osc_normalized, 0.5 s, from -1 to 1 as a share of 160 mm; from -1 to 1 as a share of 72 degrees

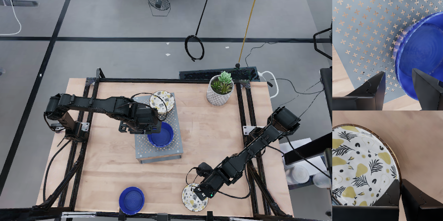R -241 -192 72, -25 28 -93, 60 -70 -38, 3. L -28 74 206, -2 -26 -97, -7 -96 26, 28. Camera -308 -45 1053, 42 4 -91, 4 -100 -3

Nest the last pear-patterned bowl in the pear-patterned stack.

[0.229, 0.085, 0.667, 0.002, 0.002, -0.122, 1.00, -0.188, 0.193, 0.377, -0.079, 0.011, -0.075, 0.26]
